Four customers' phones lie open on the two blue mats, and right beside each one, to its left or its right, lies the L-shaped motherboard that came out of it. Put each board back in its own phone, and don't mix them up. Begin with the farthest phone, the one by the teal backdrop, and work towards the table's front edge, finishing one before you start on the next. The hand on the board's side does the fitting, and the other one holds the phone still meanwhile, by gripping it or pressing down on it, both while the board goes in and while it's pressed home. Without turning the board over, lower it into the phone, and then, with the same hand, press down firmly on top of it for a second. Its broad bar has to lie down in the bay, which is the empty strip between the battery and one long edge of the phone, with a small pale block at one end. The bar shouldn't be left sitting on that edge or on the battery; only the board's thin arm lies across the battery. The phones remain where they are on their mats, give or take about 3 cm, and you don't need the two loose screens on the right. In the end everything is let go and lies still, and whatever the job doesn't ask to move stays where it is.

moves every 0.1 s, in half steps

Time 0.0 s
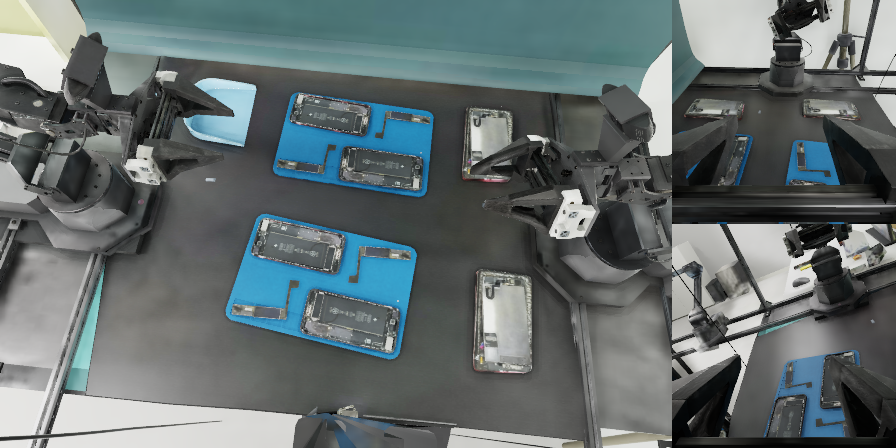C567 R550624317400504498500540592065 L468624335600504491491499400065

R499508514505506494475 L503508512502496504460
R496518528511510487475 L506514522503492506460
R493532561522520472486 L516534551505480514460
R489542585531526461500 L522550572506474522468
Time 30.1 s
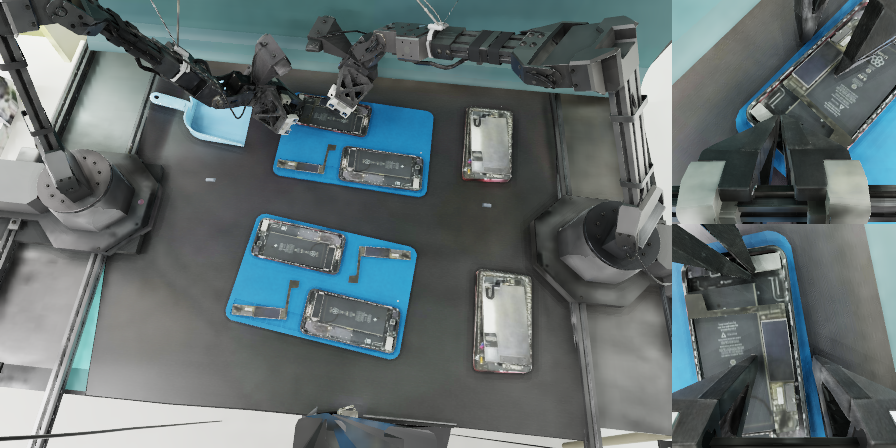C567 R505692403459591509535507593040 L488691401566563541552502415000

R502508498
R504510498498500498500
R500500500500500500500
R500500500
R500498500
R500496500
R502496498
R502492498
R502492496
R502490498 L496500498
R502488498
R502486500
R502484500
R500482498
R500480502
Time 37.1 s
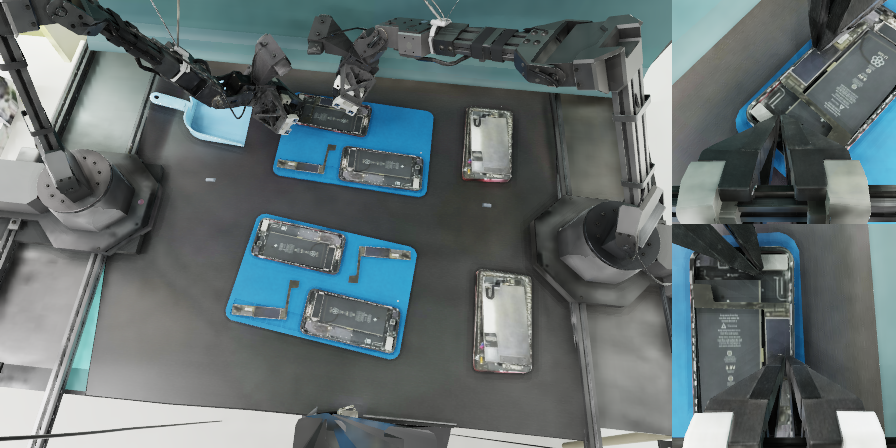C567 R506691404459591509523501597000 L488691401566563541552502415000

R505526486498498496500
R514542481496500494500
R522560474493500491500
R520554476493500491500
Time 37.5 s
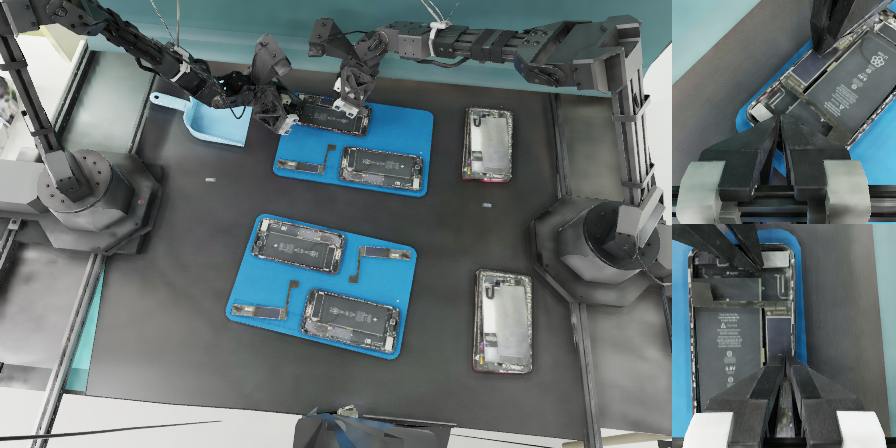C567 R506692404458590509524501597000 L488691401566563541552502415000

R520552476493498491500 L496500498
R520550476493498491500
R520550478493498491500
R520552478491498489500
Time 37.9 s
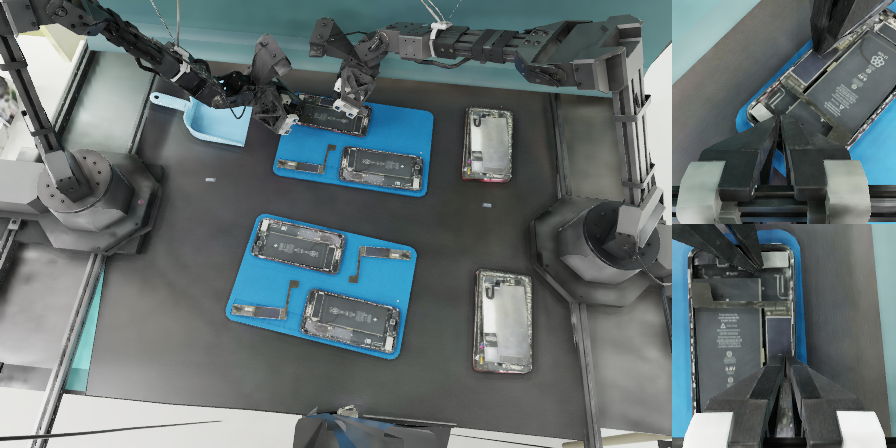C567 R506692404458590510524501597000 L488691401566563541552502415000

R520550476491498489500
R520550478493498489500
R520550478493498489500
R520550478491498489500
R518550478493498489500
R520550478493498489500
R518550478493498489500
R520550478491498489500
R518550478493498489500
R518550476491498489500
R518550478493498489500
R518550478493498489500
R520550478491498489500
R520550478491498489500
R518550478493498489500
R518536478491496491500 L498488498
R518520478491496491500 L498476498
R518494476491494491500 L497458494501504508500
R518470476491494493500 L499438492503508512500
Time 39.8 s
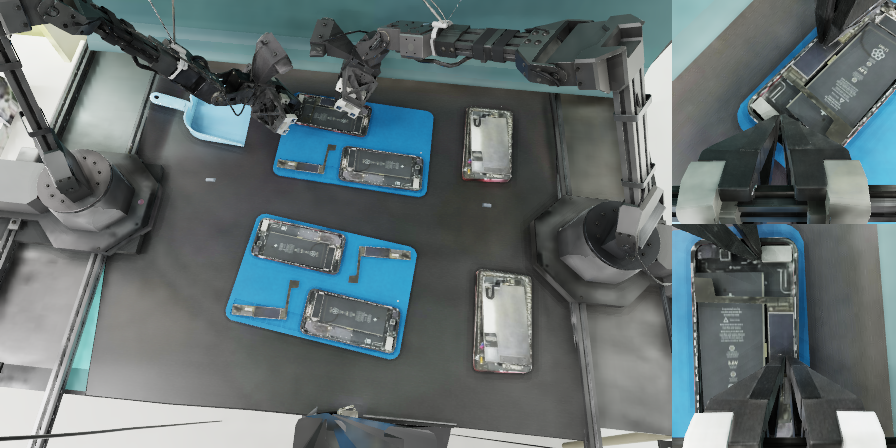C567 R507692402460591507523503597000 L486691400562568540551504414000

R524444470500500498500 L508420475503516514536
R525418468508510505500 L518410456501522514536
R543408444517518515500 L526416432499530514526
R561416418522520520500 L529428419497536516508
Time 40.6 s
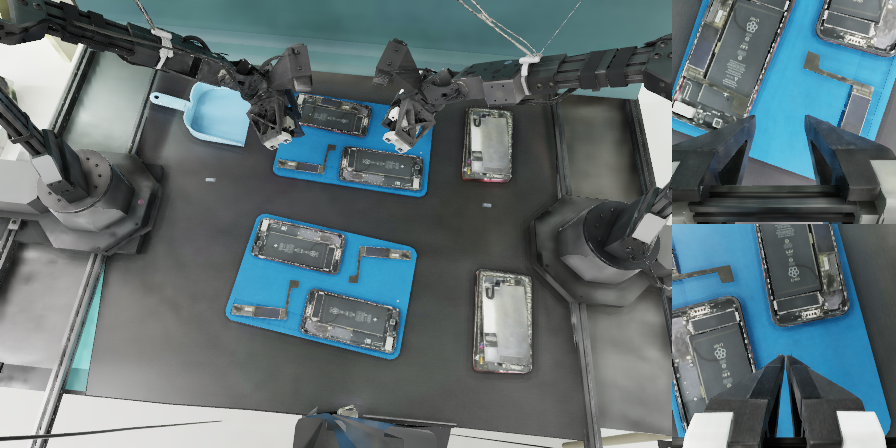C567 R531679378450582528542495591000 L489681377552585512512506401036

R589508396511512531500 L529488413490540505500
R586514398509508533500 L525498418490542505500
R564516422507504532500 L521502438492536503500
R543518444506498528500 L519502458494530503500
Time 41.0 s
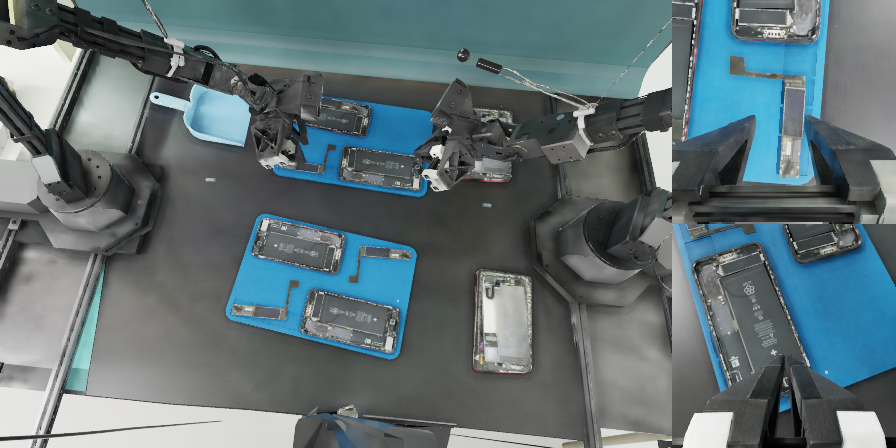C567 R544681364439570536550499587000 L490684365547588496488501401036

R521516468503496516500 L516498479498518498500
R508514481503498508500 L513494489500508496500
R503512488 L514486495
R503512490 L514482495
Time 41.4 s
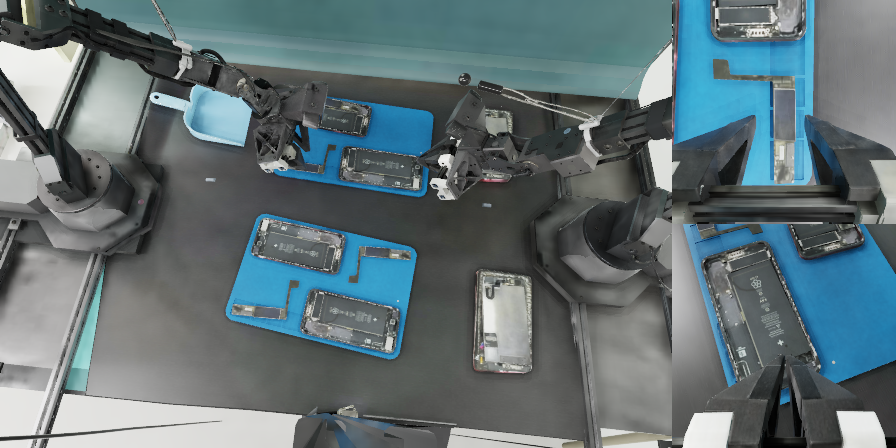C567 R546682362434566537550501587000 L491686364545589492483500401036

R503510492 L514480495501502494500
R505510492 L514478495501502494500
R505512492 L512478495501502494500
R505510492 L514478497501502494500
R503510492 L514478495501502494500
R505512492 L512480495
R503510492 L512478495501502494500
R503510492 L512480497
R505510492 L512478497501502494500
R505510492 L514478497499500494500
R505510492 L512480497
R505510492 L512478497501502494500
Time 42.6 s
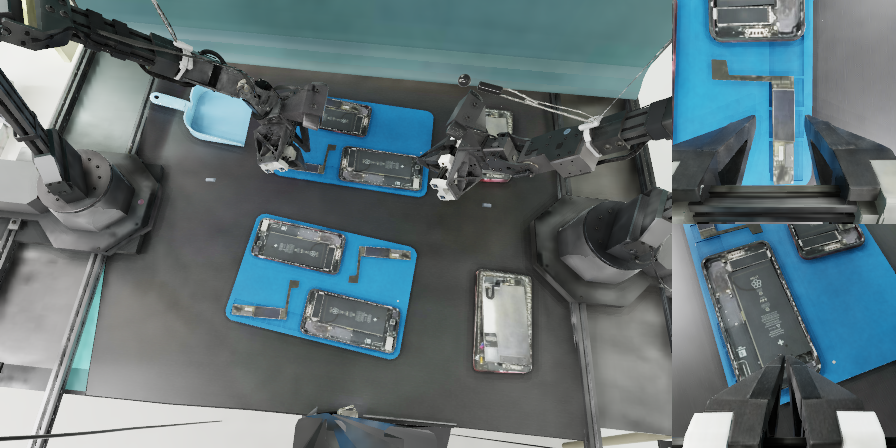C567 R546682362434566537550501587000 L491686363545589492483500401036

R505510492 L512480497
R503508492 L512478497501502494500
R499506494 L512478497
R500504496 L512478497501500494500
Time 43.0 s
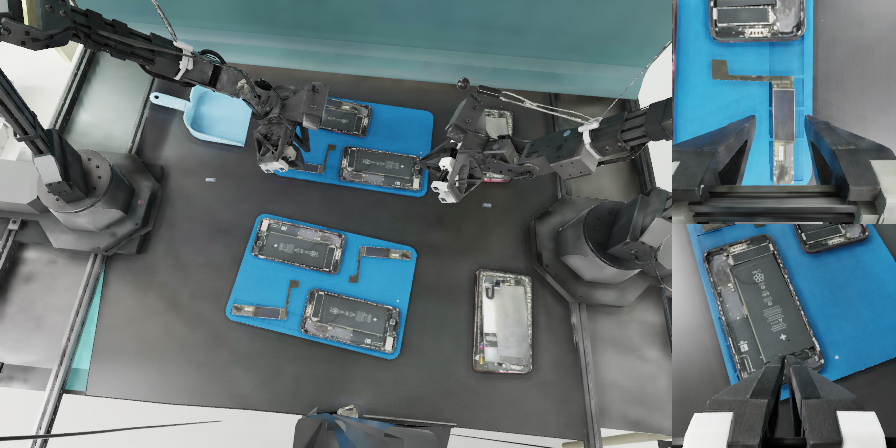C567 R546683361435566537549501587000 L491686364545589492483500401036

L512478497
L512478497501502494500
L512478495499502494500
L514478495499500494500
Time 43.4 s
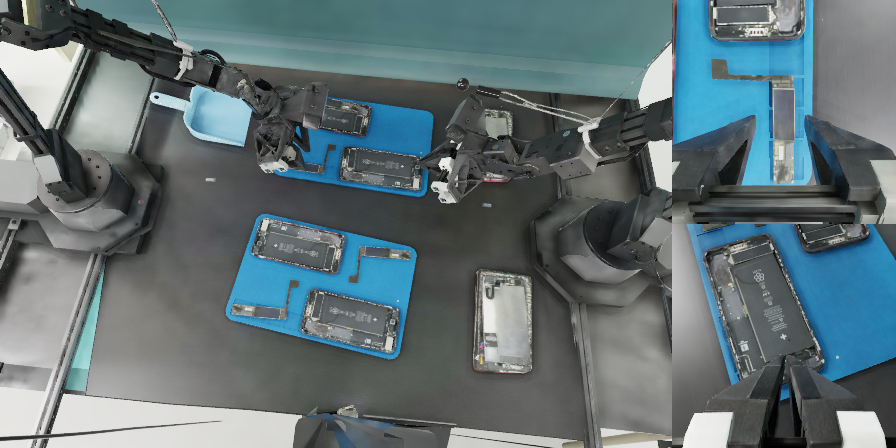C567 R546683361435566536549501587000 L491686363545589492483500401036

L514478497499500494500
L514478497501500494500
L512478495501502494500
R500504500 L514482495503502492500
R500510500 L515490493505502492500
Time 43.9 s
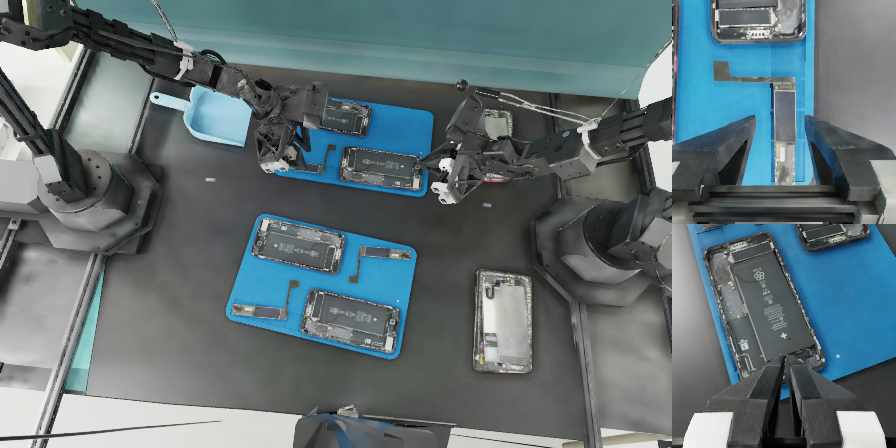C567 R546683361435566536549501587000 L491686364546589493483501401036

R498518500 L515500493507502491500
R498522500 L509506489505502494500
R498518500 L505506490
R500518500 L503504492502500498500
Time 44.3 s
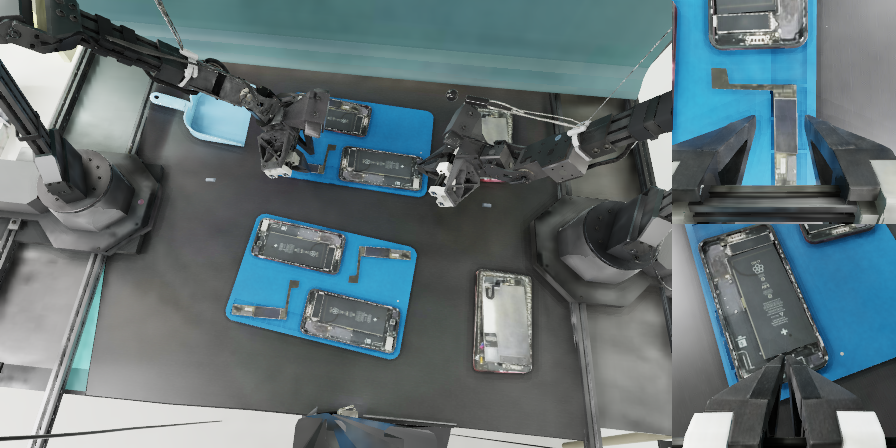C567 R546687361435566537549500587000 L493689363548588496483505402036

R500518500 L501506492500502500500
R500514500 L501502492
R500512498 L501498492
R500510500 L503494494
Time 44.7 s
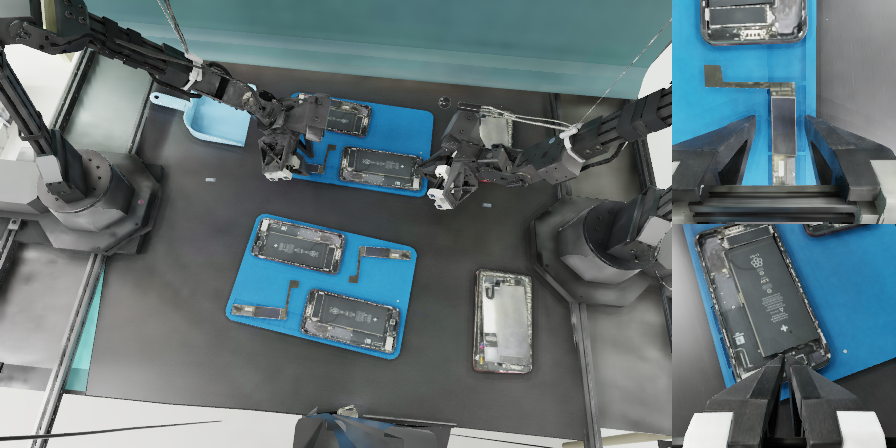C567 R546690361435566537549500587000 L492692363547588495482504402036

R500508498 L503496494
R500508500 L503496494
R500508500 L503496494
R502506500 L501492494
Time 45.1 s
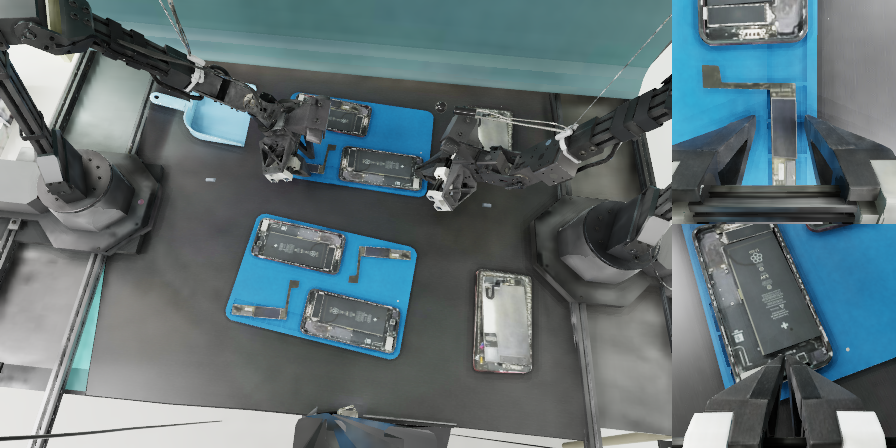C567 R546691361435566537549500587000 L493693363547588495482504402036

R500504500 L501492494
R502506500 L501494494
R500508500 L501494494
R500510500 L501494494
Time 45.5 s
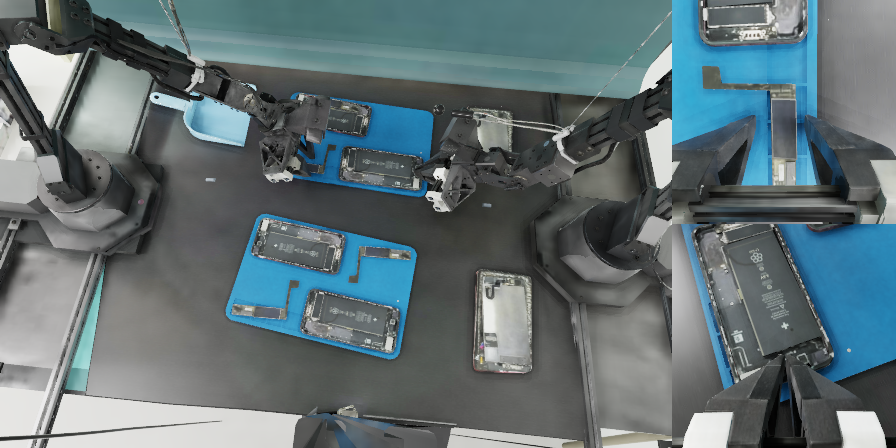C567 R546692361434566537549500587000 L493693363547588495482504402036

R502510500 L499494494
R504512498 L499494494
R506510497 L499494494
R506506497 L499494494
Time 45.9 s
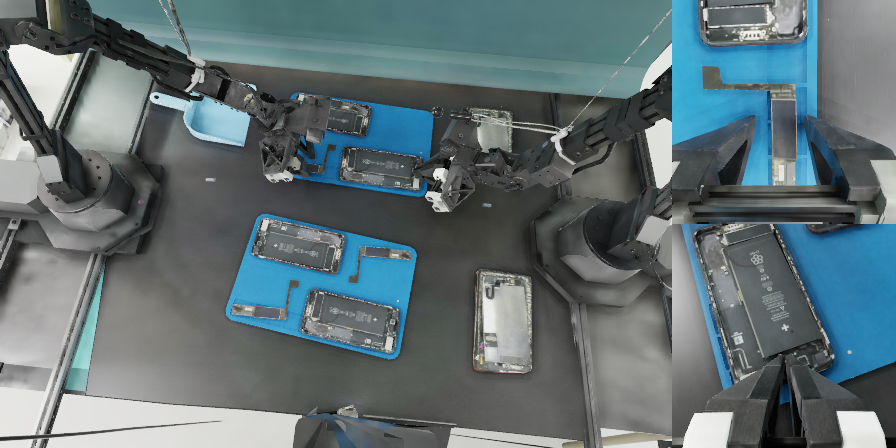C567 R545692361434565537549500587000 L493693363547588495482504402036

R504504498 L499494494
R506504497 L499494494
R504504498 L499494494
R504506498 L499490494500500498472
R504508498 L501488494500500496472
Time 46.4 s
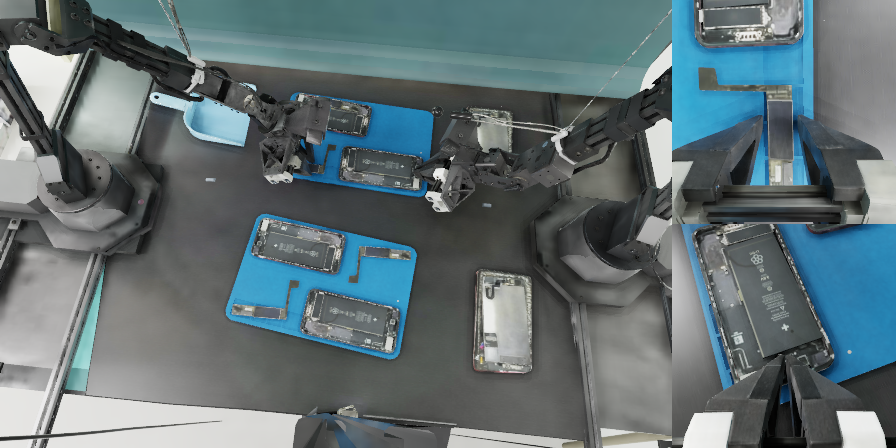C567 R545692361434565537549500587000 L493693362547588495482504402022

R504508498 L502488498502500496484
R504510498 L502488502502498496491
R506512497 L500478500502498498491
R506510499 L502466500502500498491
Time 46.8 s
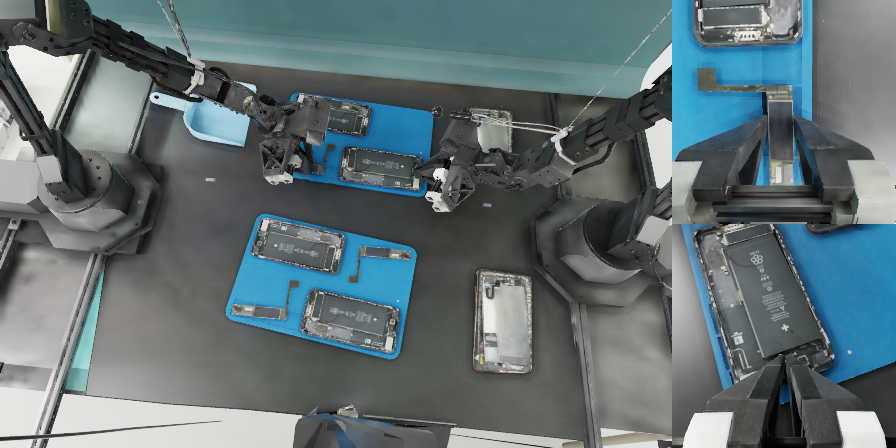C567 R545692361434565537549500587000 L493693362547588496483504402018

R504506498 L510450499500502498490
R506506497 L524430498
R504504498 L560416495497500492490
R504504498 L590412492497500490490
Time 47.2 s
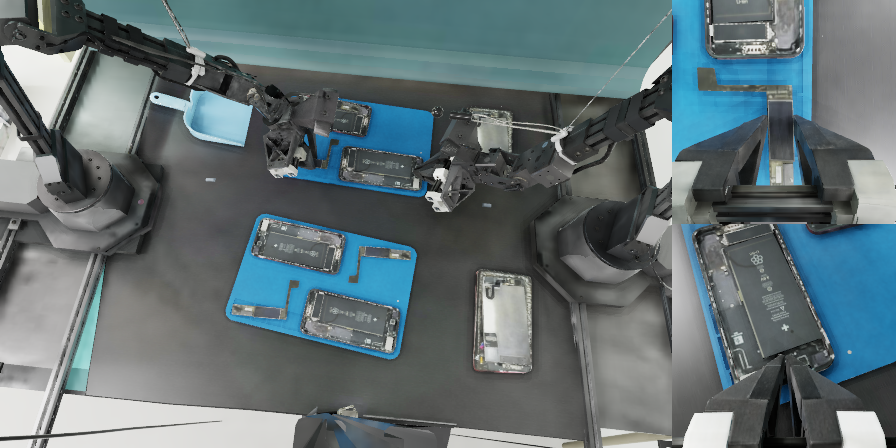C567 R545692361434565537549500587000 L497686362545589494484502401018

R506504499 L609430483495502492490
R504506498 L615454478496502494490
R504508498 L616470476496502494490
R504508498 L619476478496502494490
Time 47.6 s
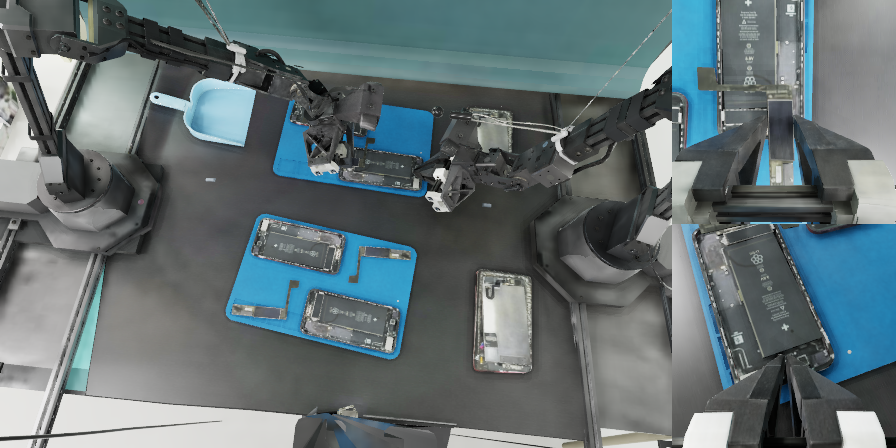C567 R545692361434565537549500587000 L515683360545589491484498401018

R504510498 L617480478495502492490
R504510498 L613482478495500492490
R506508499 L585482485497500492490
R504506498 L559480485499502492490
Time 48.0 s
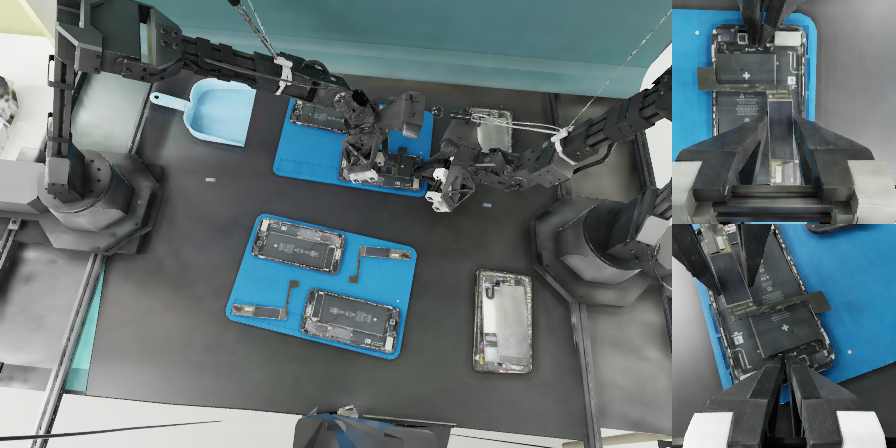C567 R545692361434565537549500587000 L530687358544589489484496401018

R506506497 L535474491499502492490
R504504498 L523470492499502492490
R506504499 L517462492499500490490
R506506497 L515460493499500490490
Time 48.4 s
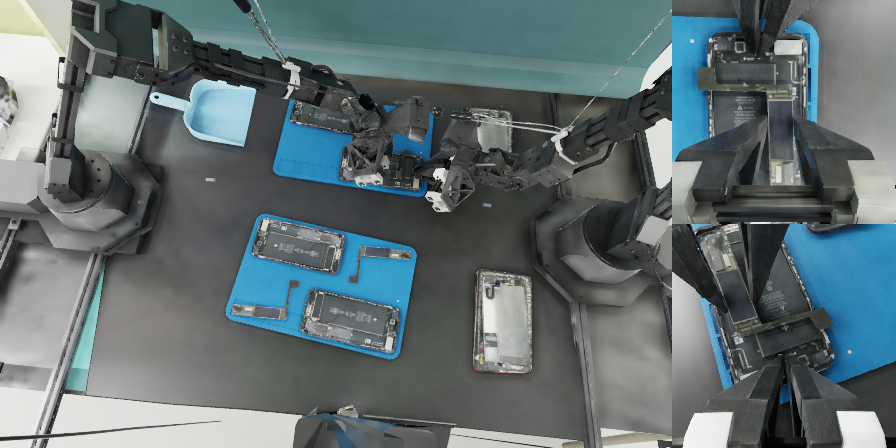C567 R545692361434565537549500587000 L531689358544589488484495401018

R504506498 L515458493501500490490
R504508498 L515458493501502492490
R504510498 L513458493501502492490
R506510499 L513460493501502492490
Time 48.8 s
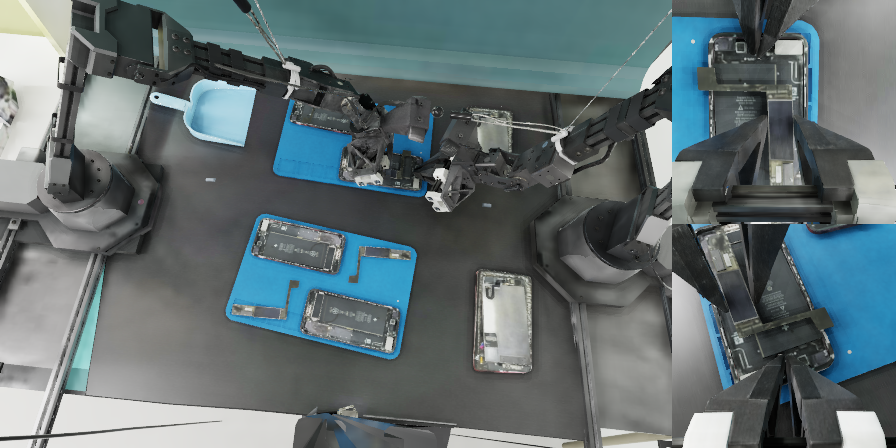C567 R545692361434565537549500587000 L531689358543589489484495401018

R504510498 L515458493501500490490
R504506498 L515458493499500490490
R506504499 L513460491499502492490
R506504497 L513458493499502492490
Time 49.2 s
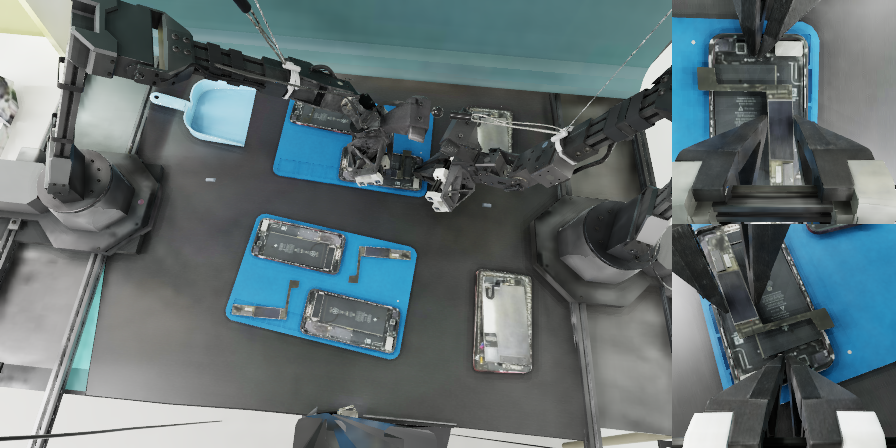C567 R545692361434565537549500587000 L531689358543589488484495401018

R504506498 L513458493501500492490
R506506499 L515458493501500490490
R506508499 L515456493501502490490
R504510498 L515458491499502490490
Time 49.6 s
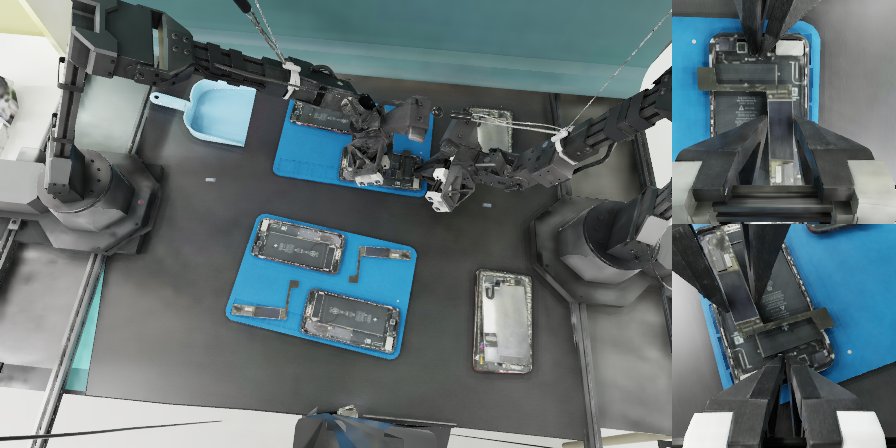C567 R545692361434565537549500587000 L531689358544589489484495401018

R504510498 L513460491499502492490
R506510499 L513458493501502492490
R506508499 L516458495501502490490
R504506498 L515458493501502490490
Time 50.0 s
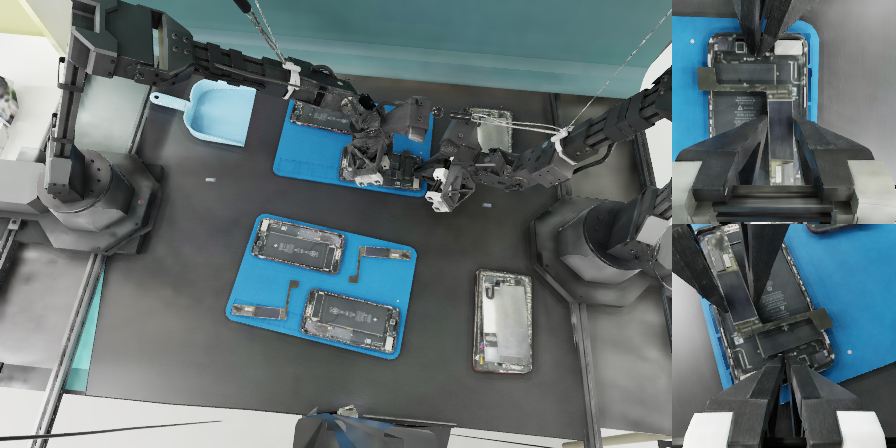C567 R545692361434565537549500587000 L531689358543589488484495401018

R506506497 L515458493501500490490
R504504498 L513458493501500492490
R506506499 L513460491501502492490
R506506499 L513458491499502492490
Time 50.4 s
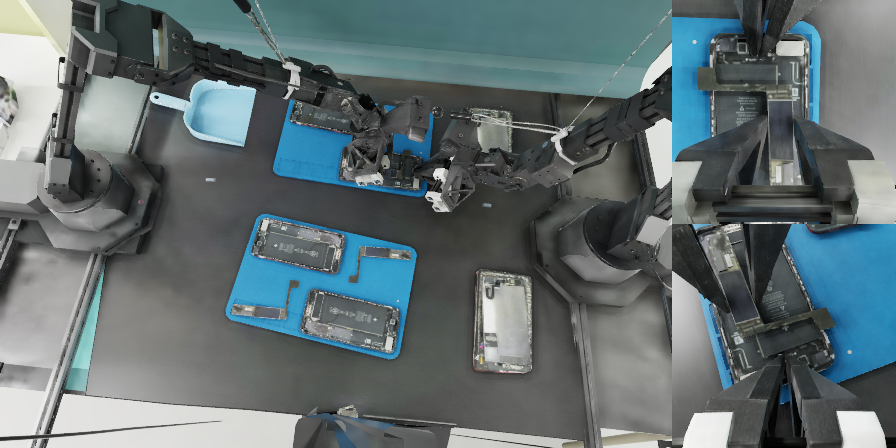C567 R545692361434565537549500587000 L531689358544589489484495401018

R504506498 L513458491499502490490
R504508498 L515458493499502490490
R504508498 L513458493501502492490
R506508499 L514458495501500492490
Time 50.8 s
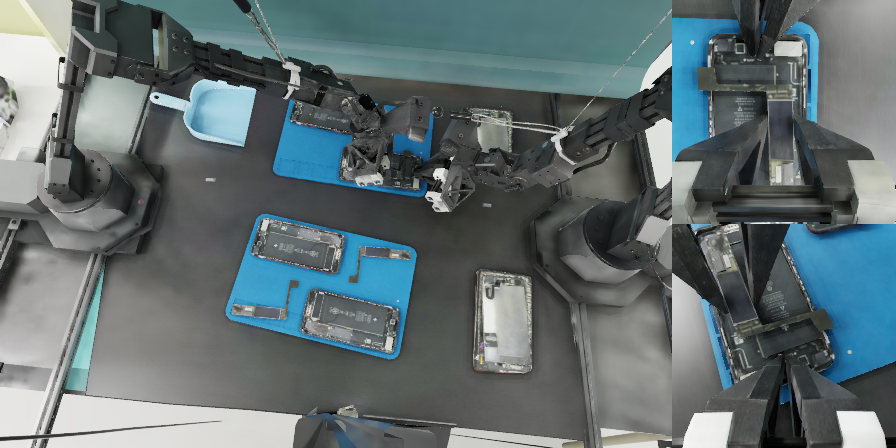C567 R545692361434565537549500587000 L531689358544589488484495401018

R506510499 L513458493501502492490
R504508498 L515458493501502490490
R506510497 L515458493499500490490
R504508498 L515460487499502490490
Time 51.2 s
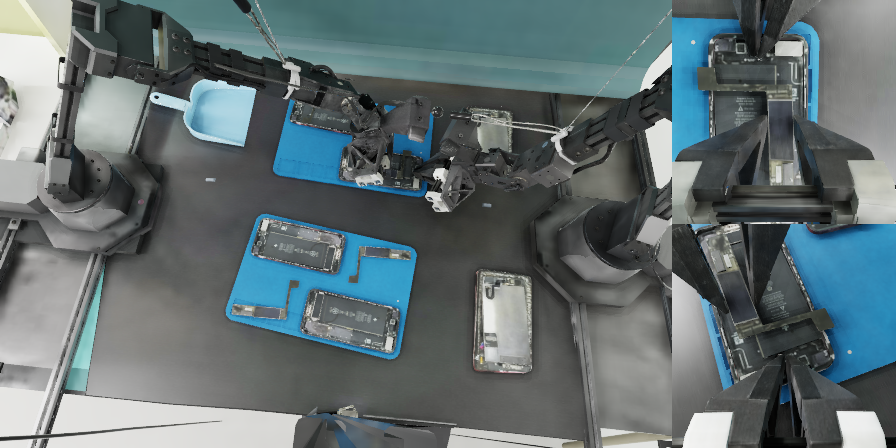C567 R545692361434565537549500587000 L531689358544589488484495401018

R504508498 L514462481501504492490
R506508497 L514464479501506492490
R506506499 L512468481501504494490
R504506498 L511472487499502494490
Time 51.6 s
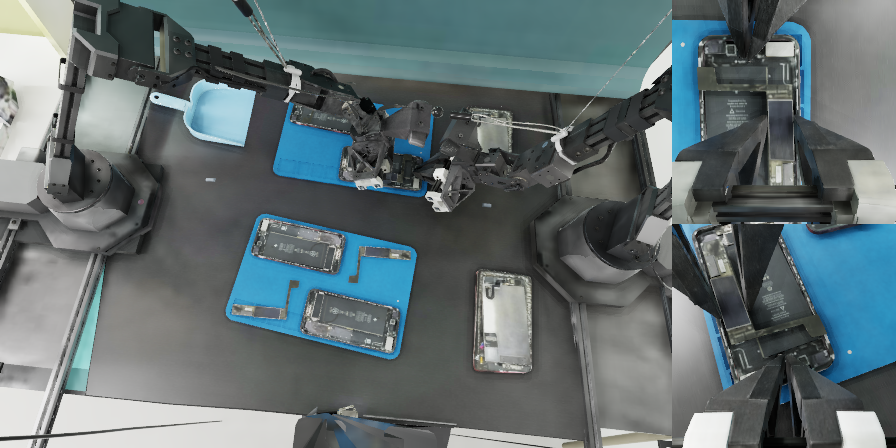C567 R545692361434565537549500587000 L531690356543589488483495402018

R504506498 L511472491499502494490
R504506498 L511474493
R504506498 L509480491500502496490
R504504498 L500500500500500500490
R506506499 L500500500
